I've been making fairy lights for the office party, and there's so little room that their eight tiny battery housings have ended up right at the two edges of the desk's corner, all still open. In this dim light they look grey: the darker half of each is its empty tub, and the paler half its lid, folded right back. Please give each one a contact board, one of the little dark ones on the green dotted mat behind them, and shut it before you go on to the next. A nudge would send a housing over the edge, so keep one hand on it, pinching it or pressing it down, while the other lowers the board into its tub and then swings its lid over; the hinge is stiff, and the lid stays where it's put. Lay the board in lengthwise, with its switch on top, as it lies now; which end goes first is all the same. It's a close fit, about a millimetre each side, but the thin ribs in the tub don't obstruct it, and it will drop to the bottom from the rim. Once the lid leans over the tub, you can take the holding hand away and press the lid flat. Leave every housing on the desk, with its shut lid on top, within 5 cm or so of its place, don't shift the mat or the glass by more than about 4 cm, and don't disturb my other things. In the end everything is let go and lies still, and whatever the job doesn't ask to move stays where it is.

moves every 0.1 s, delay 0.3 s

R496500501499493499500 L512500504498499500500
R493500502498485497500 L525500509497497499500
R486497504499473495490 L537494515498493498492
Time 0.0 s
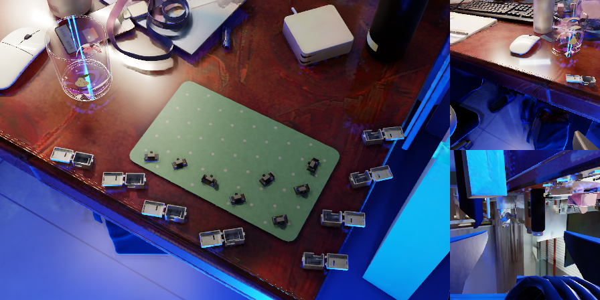C558 R576650313501525597400496502088 L426650315501523597600504498087

R481492506500465494490 L544487520499490496492
R478490506501461493488 L549485522499488494490
R479491505502461493493 L550488521499488493493
R480494504501461493490 L550494520497489494491
R480497503500462493493 L550497519495490496494
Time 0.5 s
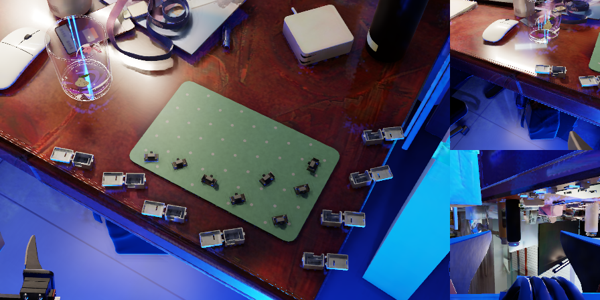C558 R572652315471533590405497470077 L445653320498535594600507499079

R480499501500462494490 L550499518494491497492
R480500499499462494493 L549500517493491498494
R479499498498462495490 L549500516493491498491
R479498497498463496493 L548501516493491499494
R480499496497464495490 L547507516493491500491
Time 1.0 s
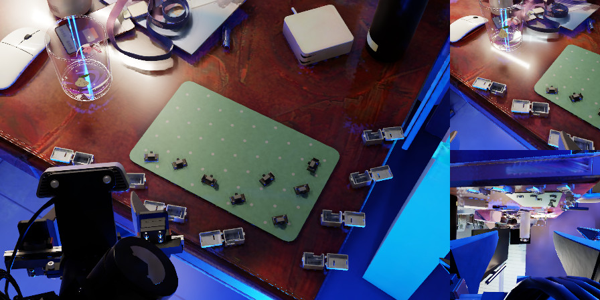C558 R565651319429541557439503421061 L473650330489543590599501512066

R482499496496464495492 L547513516493492500494
R485507495495469496492 L538519513494493500494
R488516493495475497495 L531523509495494500500
R492516494496482498500 L520519506496496501500
R495511495497488499500 L514513503497497501500
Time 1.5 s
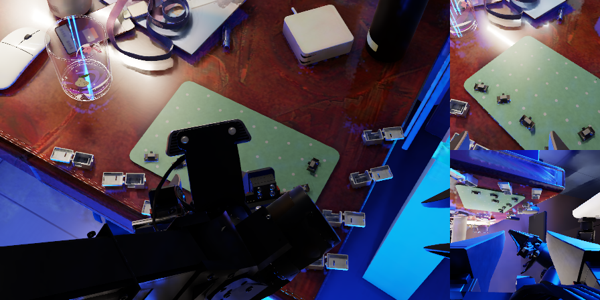C558 R557651322414550507494504400045 L500654339481554582597500523053

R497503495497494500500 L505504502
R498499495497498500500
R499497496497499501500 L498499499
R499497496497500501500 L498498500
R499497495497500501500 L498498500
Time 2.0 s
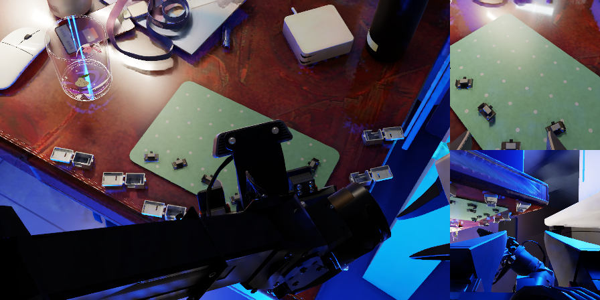C558 R554658322416553487516502401042 L509661341477558578596501528050

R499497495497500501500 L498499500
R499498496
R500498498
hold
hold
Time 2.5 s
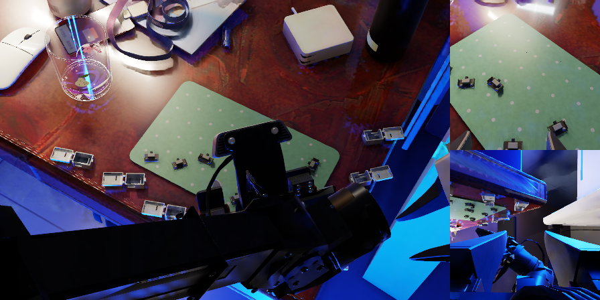C558 R553657321416552486517500401042 L508661341476558578596501528050

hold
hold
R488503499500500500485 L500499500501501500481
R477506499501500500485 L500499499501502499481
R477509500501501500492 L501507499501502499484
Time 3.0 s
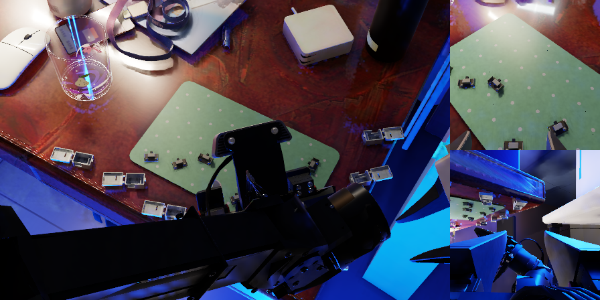C558 R553657321416552485517499401042 L508661341476558578596502528050

R484510503 L502514500501502499493
R492506504 L501517500
R496501504 L500517500
R498499502 L500513500
R499499502 L500510501
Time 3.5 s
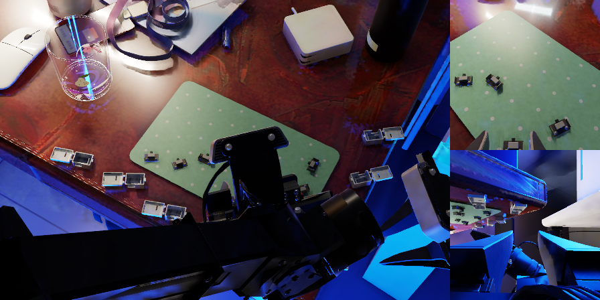C558 R546661319417553484518499402027 L508664341478557579596500527027

R499499502 L500507500
R499498502 L499505500
R499499501 L499504500
L499504499
L499504499
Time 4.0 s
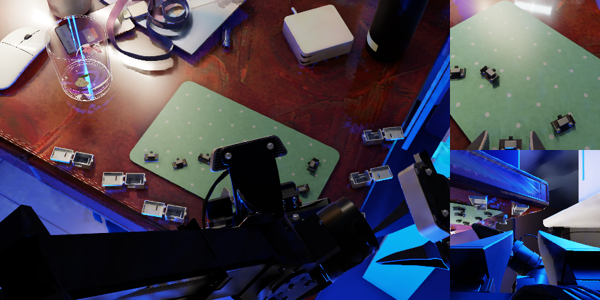C558 R546661320416553485517499402027 L508668341478557579596500526027

L499504499
L500502500
hold
hold
L501506499
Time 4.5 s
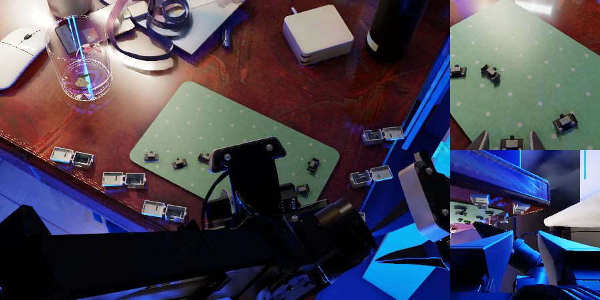C558 R545661320416552485517500401027 L508668341478557579597500526027

L502512499499499499500
L501509499499499499486
L501503499500499499486
L502499499500500498492
L502499499
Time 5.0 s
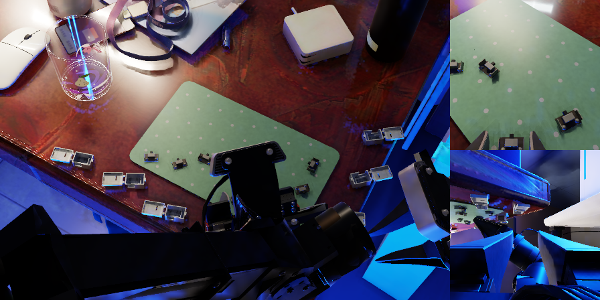C558 R545661320416552485517500401027 L508671341478557579596501526024

L502499499
hold
L500493498500500499506
L498487497500500498500
R488499503 L492481490501502495500
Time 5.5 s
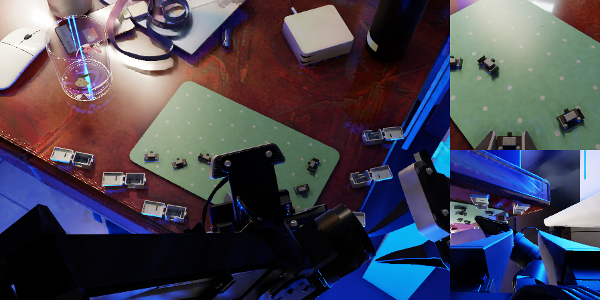C558 R545661320416552485517500401027 L508672341478557579596501527017

R477499506 L487479484502503492500
R461499509 L486483475504504487500
R452499512 L485489469505505484500
R447499514500501501500 L496494472505505485500
R447499515 L508496480504504486500
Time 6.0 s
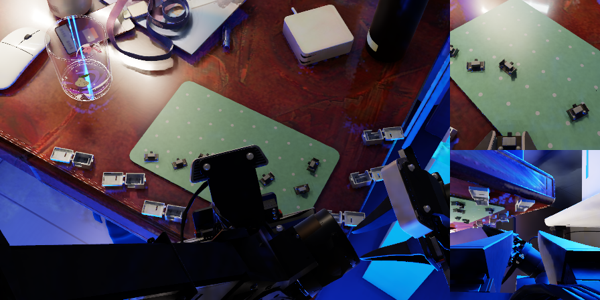C558 R539661321416553485518500402027 L503665336484557580597493525017

R456506513 L515498490503503489500
R463513512 L515498498502502492500
R474520509 L511503501502501494500
R481522507501501500500 L507510501501501497500
R489519506 L504511501
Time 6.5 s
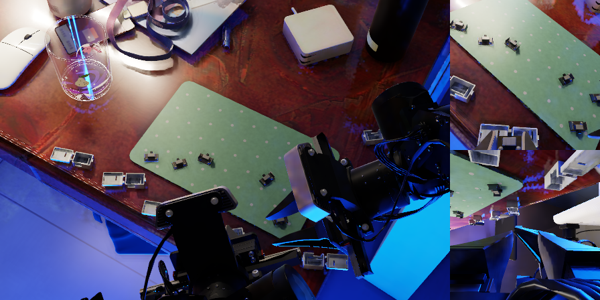C558 R516662325416552484519500402027 L503663325500554584595474517017

R493516505 L503509501
R497513504 L502505501
R498511503 L501503500
R500507503
R500505503
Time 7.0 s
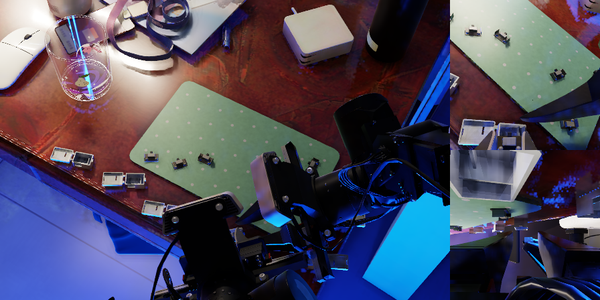C558 R509669327415551484518499402027 L506666326503553585594469516017

R500504502
R500504502
R501504502
R501504503
R501503502
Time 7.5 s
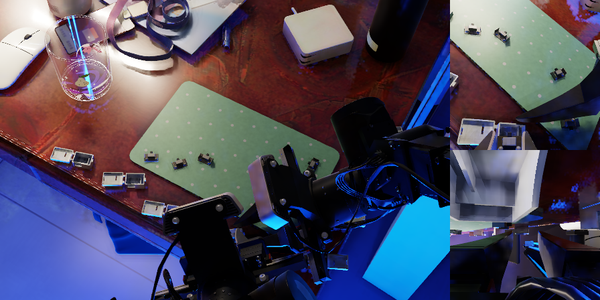C558 R508670327415551484518499402027 L506667326503553585594469516017

R500502502
hold
hold
hold
hold
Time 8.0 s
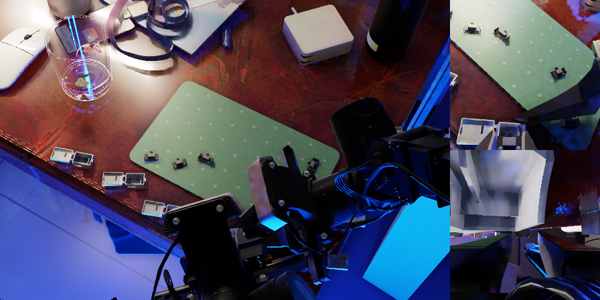C558 R508671327416552485517500402027 L506667326503553585594469516017

R500500500500500500481 L501499504
R500500500500500500481 L502499508
R500500500500500500492 L502500508
R500500500500500500494 L501501506501500499500
R500500500500500500494 L501502503
R500500500500500500494 L501503501
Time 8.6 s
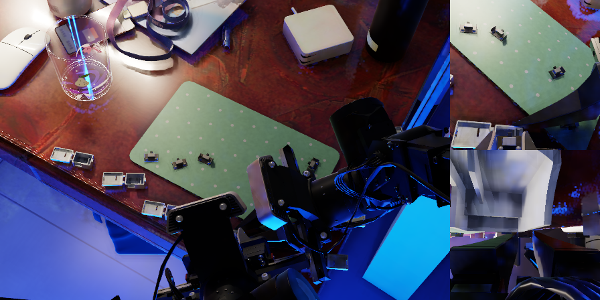C558 R508671327416552485517500402015 L506667327504554584594470515017

L500502501
hold
hold
hold
hold
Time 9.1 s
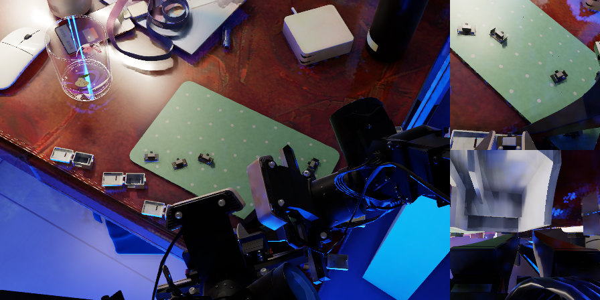C558 R508671327416552485517500402015 L506668328504553585594469515017

L500498500500501500500
L500496499
L500498499
L500499500500501499500
hold
L501498501
L501497501
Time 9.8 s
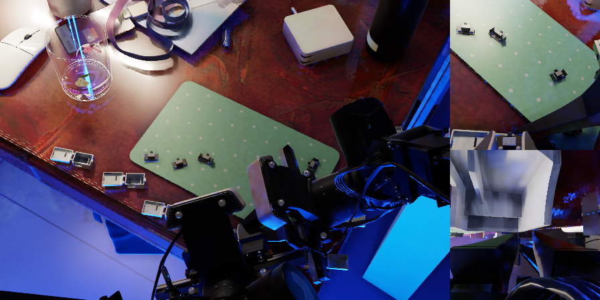C558 R508672327416552485517500402015 L506669328504553585594470514017

L501497500
L500498500
hold
hold
hold
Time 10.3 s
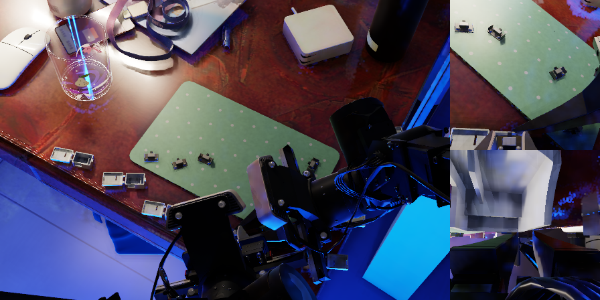C558 R508672327416552485517500402015 L506669328505553584594469513017

hold
L500499500500500500514
L501498500500500500506
L496497499
L492496498
L480498494497504494484
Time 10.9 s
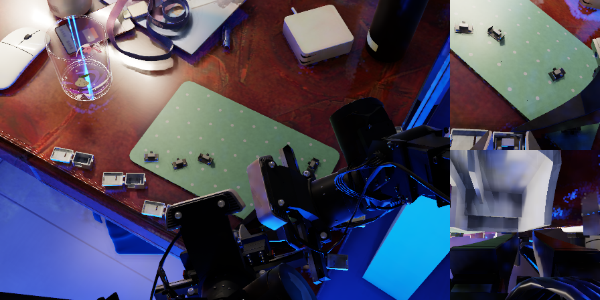C558 R508672327416552485517500402015 L506668328506553585594469513023

L470501491495508488485
L476502493496508487486
L488502495497507489493
L497502497498505494500
L501500499500503497500
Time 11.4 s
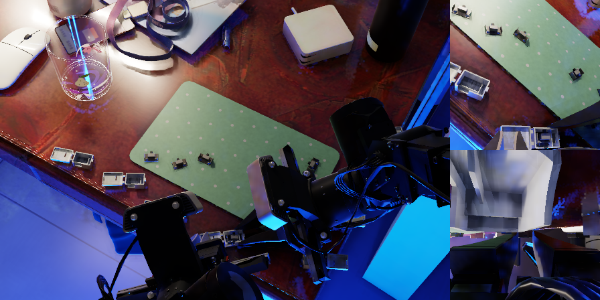C558 R508672327416552485517500402015 L496668325514556582592461511003

L502500500
hold
hold
hold
hold
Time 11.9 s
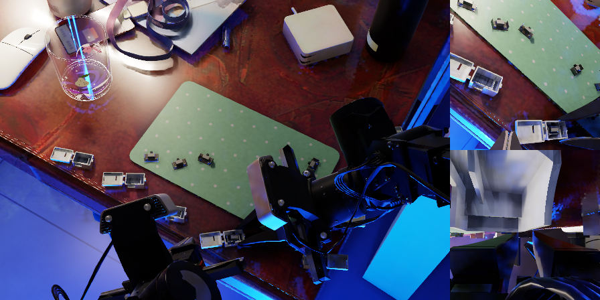C558 R508672327416552485517500402015 L494668324523556580589454506000

L501507501
R500501500 L501513503
L501513502
L501508501
L509503501
L516501501
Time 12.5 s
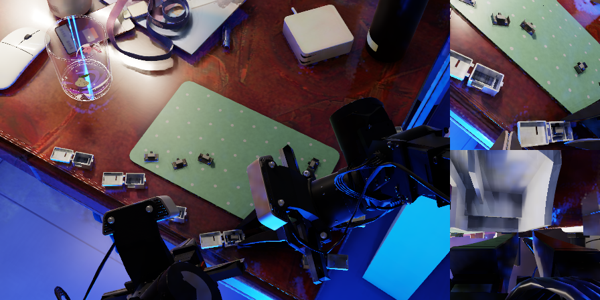C558 R508672327416552485517500402015 L495671325523556580589454506000

L512497502
L507495500500500500500
L506490500500500499500
L507486500500499499500
L509483501501498499500
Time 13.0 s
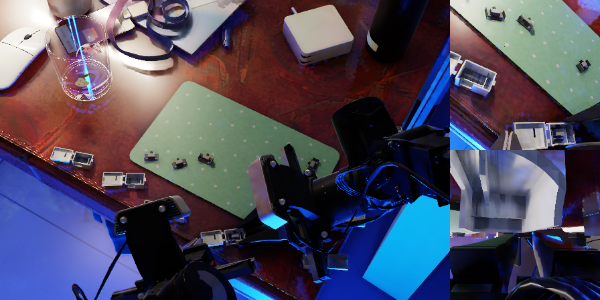C558 R509672328416552486517500401015 L497672326521556580590457507000

L511483502501498499500
R499500499 L515486502501498499500
R500499499 L515491503500497500500
L510500502500495503500
L508505502500495503500
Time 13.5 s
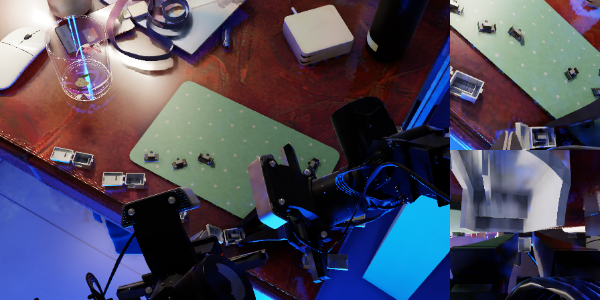C558 R508672328416552485517500402015 L500667326518556581590458509000

L506506501500497502500
L504505501
L501504501
L500503501
R501499501501500500514 L500503501499499502500
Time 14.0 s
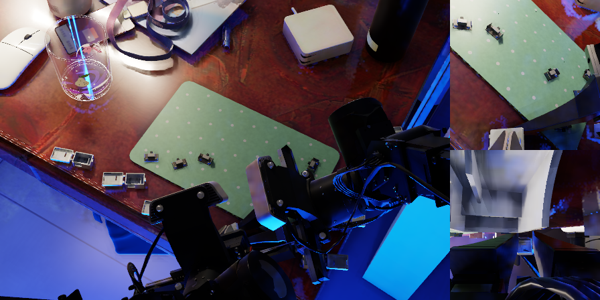C558 R508672327416552485518500402015 L506667327515556581590459512000

R500499501501500500511 L500503501498500504500
R502495501500500501507 L500508497496501508500
R503490501 L500512493495502511500
R505484501 L499510494496501508500
R505480501 L499506496498501504500
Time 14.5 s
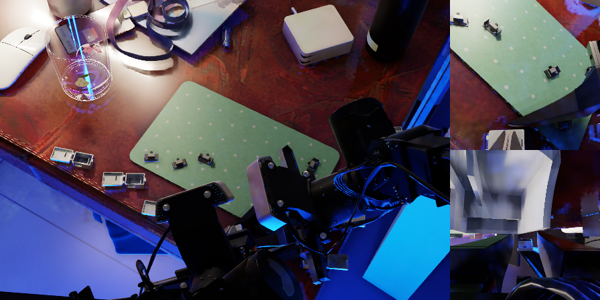C558 R508672327416553485518500402025 L507668328513558581591461513000

R503486500 L499497501501499501500
R500493499 L500489506504497499500
R499496498 L498487498503498500500
R498496499 L496486490501499501500
R498496499 L497491490
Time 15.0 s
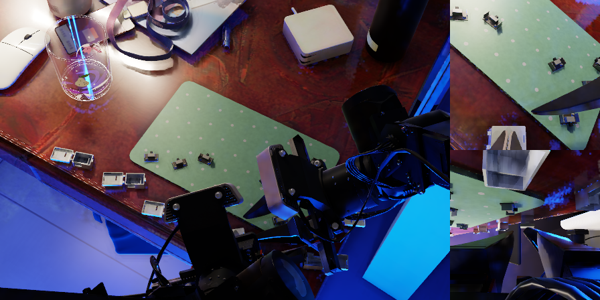C558 R511667328417553485517500401025 L507669327510560579594467513000

R498496499 L496498496
R499496499 L496500500
R499497499 L496499500
L496499500
L496499500
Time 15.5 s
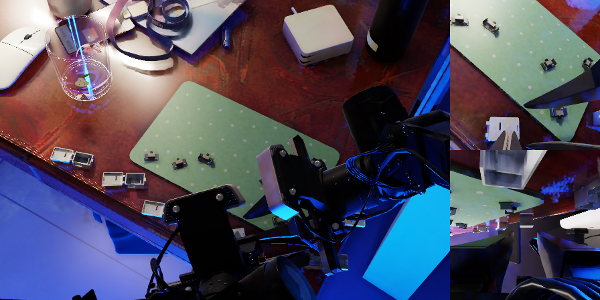C558 R511667328416552485517500402025 L507665325511560580594467512000

L498499500
hold
hold
hold
R502494499500501500500
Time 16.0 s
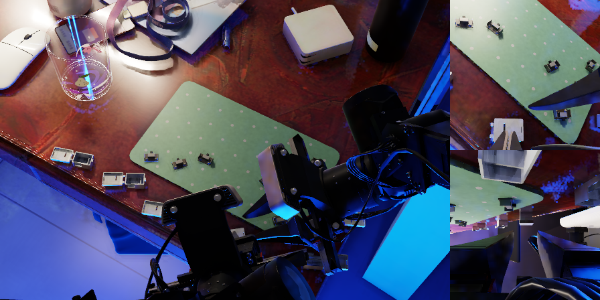C558 R511666328416552485518500402025 L506665325509559580594468513000

R503488498
R511485493500506498500
R518486488499510496500
R529493483500516494505 L499494503
R536501480500520492505 L497487505500499501500
R533504484500519492500 L493488512500497504500
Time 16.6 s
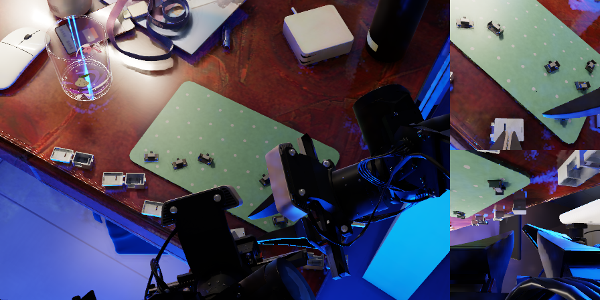C558 R513661325415552488514500401025 L506665325509559580594468513000

R526503489500516493500 L489493519499496507500
R519504493500511495500 L481499530499493511514
R514504496500508496500 L477502536498492514510
R508504500500505497500 L474503539498491516522
R505503502500503497500 L474502538498491516516
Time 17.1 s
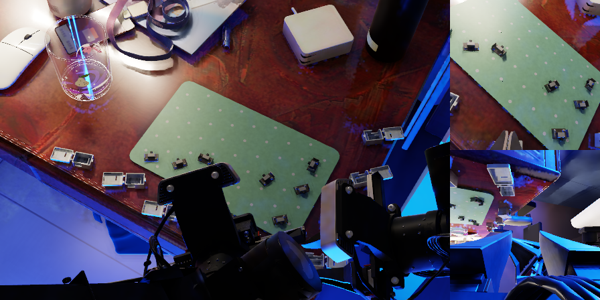C558 R526659315419558509489500401030 L504660330503559580594472517002

R503503503500502498500 L478504531499492514509
R503503503 L482504525499494512500
R502503503 L488511518499496509500
R502503503 L491518514499497506500
R502502503 L494520509499498504500
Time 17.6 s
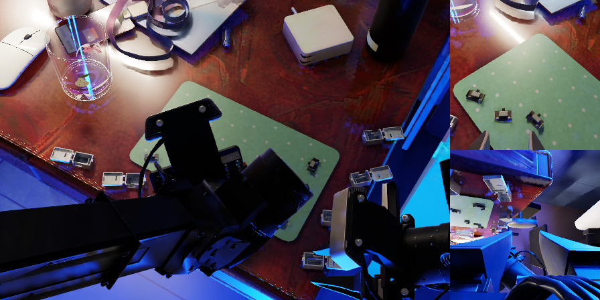C558 R529659314421560512484500401030 L493661348478558578594492532026

R501501502 L497515507
L500509505500499501500
L500508503
L499506502
L499503502
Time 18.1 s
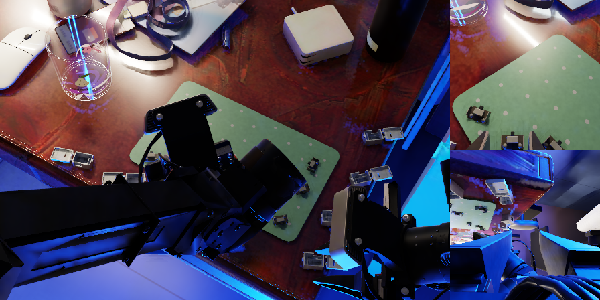C558 R529660314422561513483500401030 L490667353471558576593499536026

L499502502
L499502501
L500502501
L500502501
L499502501
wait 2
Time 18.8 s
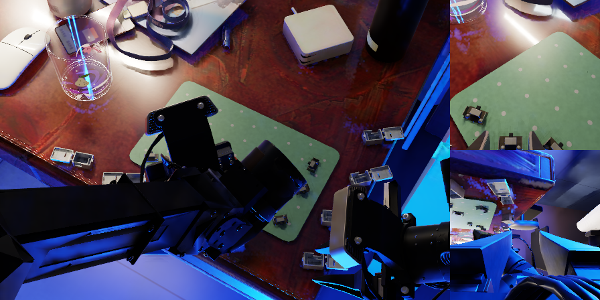C558 R529660314422561513483500401030 L490669353470558576593500537026

hold
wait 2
L500505500500501501500
L501510500500503501500
L500509499500502501486
L501504499500501500486
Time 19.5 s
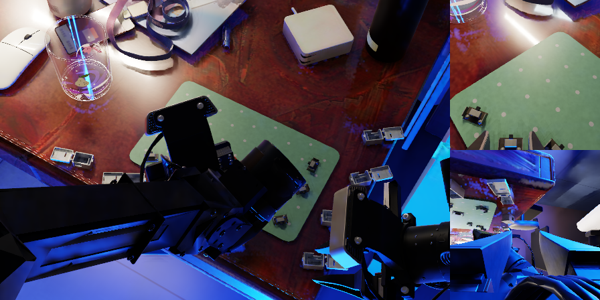C558 R529660314422561513483500401030 L489669353470557576593500537026

L501500500500501499492
hold
hold
hold
L501494497499501499506
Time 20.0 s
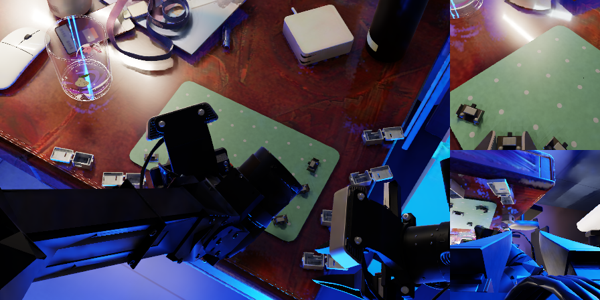C558 R529660314422561513483500401030 L489671353471557577594500535017

L501488496500502498500
R490500505 L501482491502506495500
R480499510 L501480487503510492500
R468498518 L502482482506515486500
R461498523 L502486478507518482500
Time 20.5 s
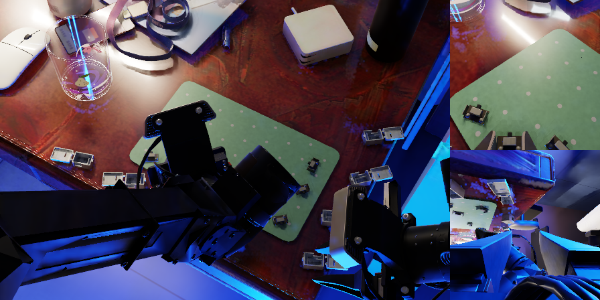C558 R529660315422561513483500401030 L489669352473557578594499533017

R458499524 L504492477508521481500
R458499524 L506494477509521480500
R458499524 L507494481509519482500
R458498524 L507492486508515485500
R464506520 L506492490506512488500
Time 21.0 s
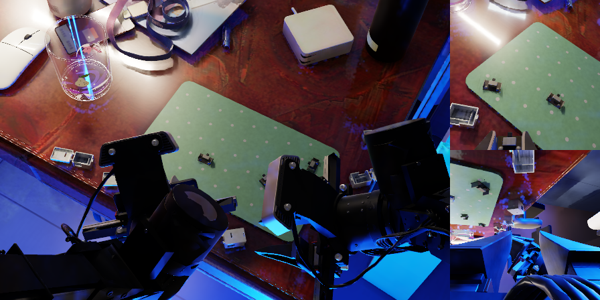C558 R512660324422561512484500401030 L486665340506553584597476508017

R471514516 L506493492505509491500
R480520511 L505499496503506493500
R484519509 L505505498502504495500
R490514507 L504507499502503497500
R493510505 L504505500501502498500
